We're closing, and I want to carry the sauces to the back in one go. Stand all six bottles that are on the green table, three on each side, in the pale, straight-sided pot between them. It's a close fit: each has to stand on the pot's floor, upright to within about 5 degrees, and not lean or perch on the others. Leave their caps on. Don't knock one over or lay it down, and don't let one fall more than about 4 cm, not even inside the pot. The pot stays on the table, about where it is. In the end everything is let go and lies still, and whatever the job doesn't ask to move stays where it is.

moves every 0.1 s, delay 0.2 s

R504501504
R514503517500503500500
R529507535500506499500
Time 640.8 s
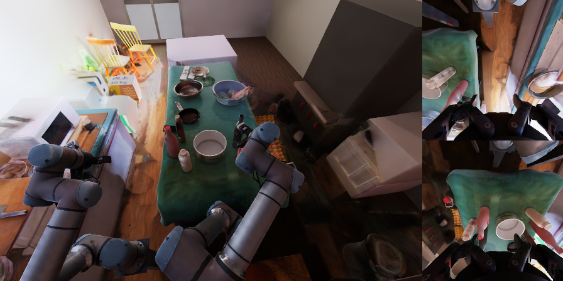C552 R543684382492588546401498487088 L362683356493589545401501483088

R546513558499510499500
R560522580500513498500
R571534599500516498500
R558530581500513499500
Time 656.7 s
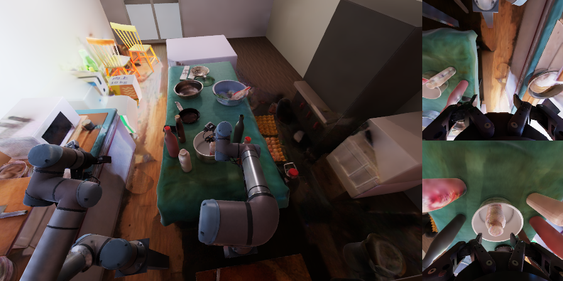C552 R505722423487587548403500474073 L362683356493589545401501483088

hold
R488500497500498500500
R457499489500491500500
R416498474500482500500
R378497456500474500500
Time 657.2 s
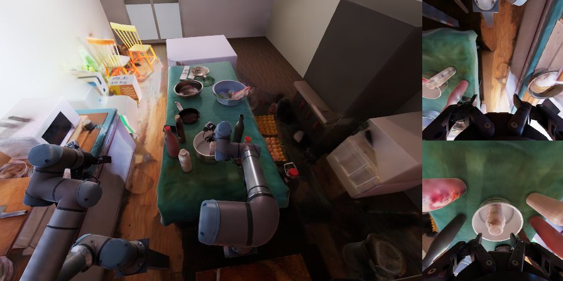C552 R505721423487587548403500474073 L362683356493589545401501483088

R394498460500477500500
R382498447500474500500
R387498441500475500500
R402498445500478500500
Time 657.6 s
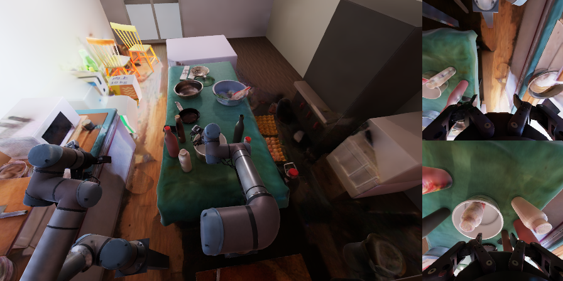C552 R482720416479587545409500458073 L362683356493589545401501483088

R429499457500484500500
R456500472500490500500
R476501484500494500500
R489501492
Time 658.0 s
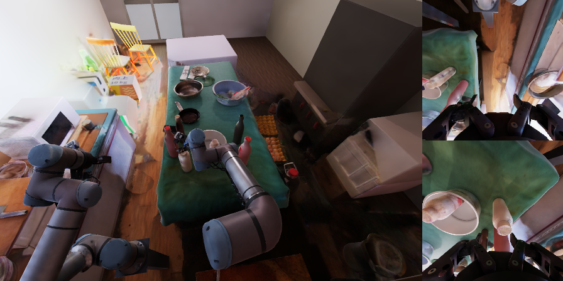C552 R460720404472587541418500443073 L362683356493589545401501483088

R495502497
R498502499
hold
hold
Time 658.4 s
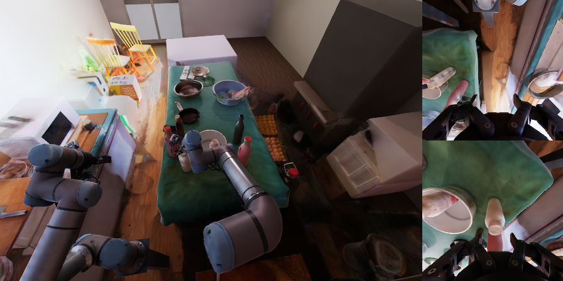C552 R455719400470587540421500439073 L362683356493589545401501483088

hold
hold
hold
hold
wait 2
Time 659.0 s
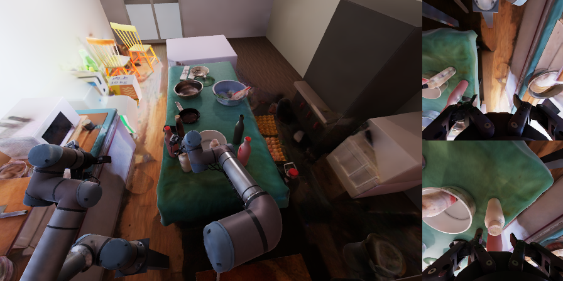C552 R454720400470587540421500439073 L362683356493589545401501483088

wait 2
R498503501
R498507502
R497510503
R497512504
R497513504
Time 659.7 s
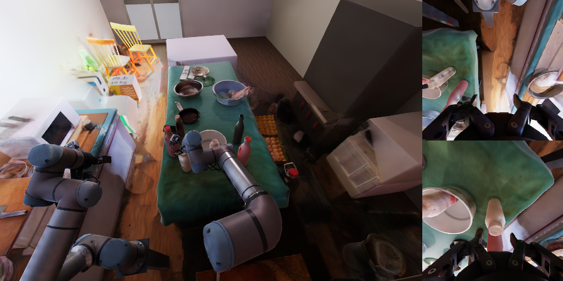C552 R455720401470587540421500439073 L362683356493589545401501483088

R497512504
R497511503
R497510503
R497510503
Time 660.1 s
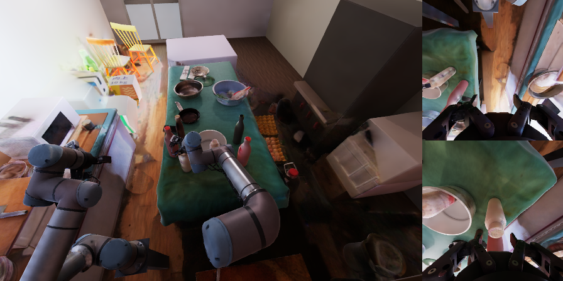C552 R454723402470587540421500439073 L362683356493589545401501483088

R497509503
R498508502
R498507502
R498506502
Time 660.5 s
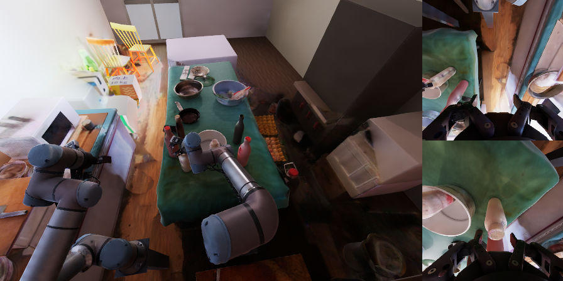C552 R454725402470587540421500439073 L362683356493589545401501483088

R498506501
R498505501
R498505501
R498505501
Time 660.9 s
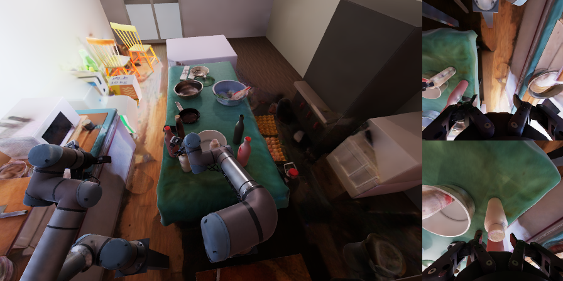C552 R453727403470587540421500439073 L362683356493589545401501483088

R499505501
R499505501
R499505501
R499504501
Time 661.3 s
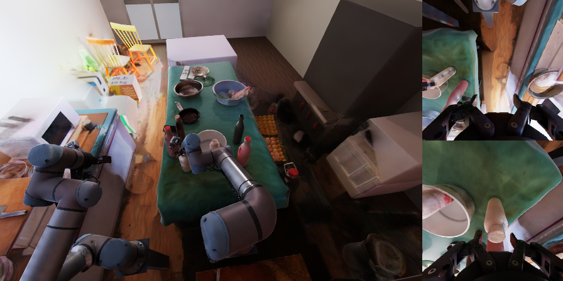C552 R453728403470587540421500439073 L362683356493589545401501483088

R499504501
R498504501
R498504501
R498504501
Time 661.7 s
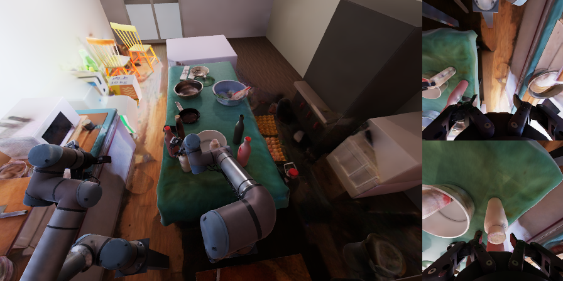C552 R453729403470587540421500439073 L362683356493589545401501483088

R499503501
R499502500
hold
hold
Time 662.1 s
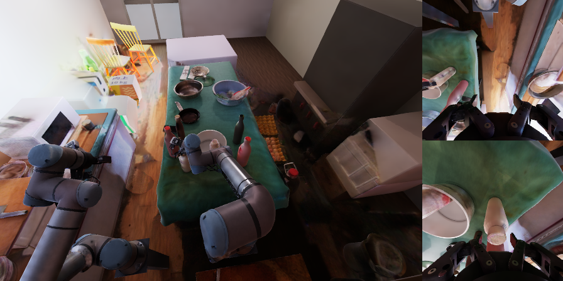C552 R453730404470587540421500439073 L362683356493589545401501483088

hold
R499500500500500500460
R500500500500500500460
R500500500500500500460
hold
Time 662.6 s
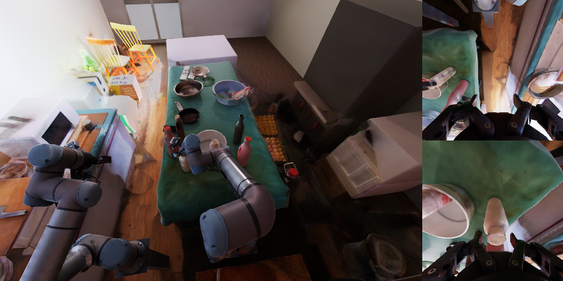C552 R452730404470587540421500439073 L362683356493589545401501483088

R500500500500500500460
R500500500500500500460
R500500500500500500460
R500500500500500500460
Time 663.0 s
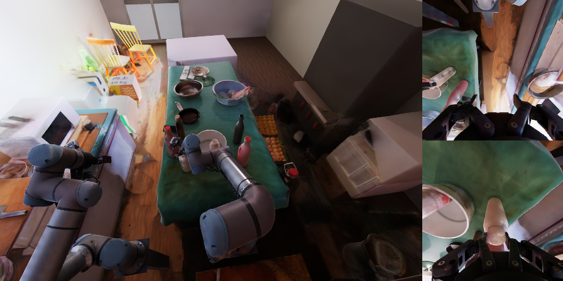C552 R452730404470587540421500439046 L362683356493589545401501483088

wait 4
R500490500
R500480500
R505460504
R510440509
R515426513
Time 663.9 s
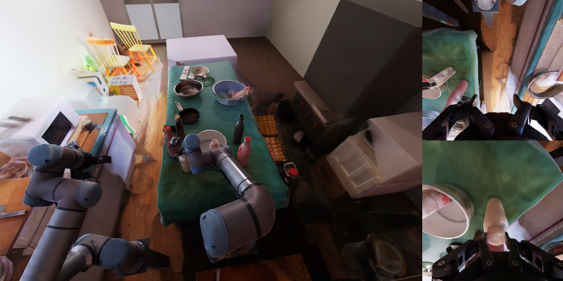C552 R452729404470587539421500439046 L362683356493589545401501483088

R519418516
R522414517
R517432513
R518432513
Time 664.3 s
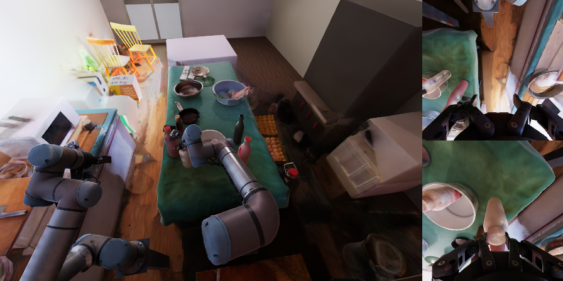C552 R455714406470587539421500439046 L362683356493589545401501483088

R513451509
R509465506
R506478504
R503487502
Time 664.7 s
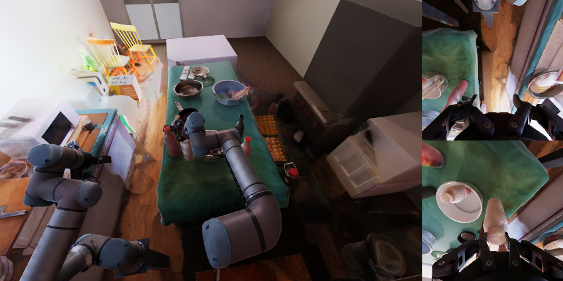C552 R459699409470587539421500439046 L362683356493589545401501483088

R501493501
R500497500
hold
R499503500
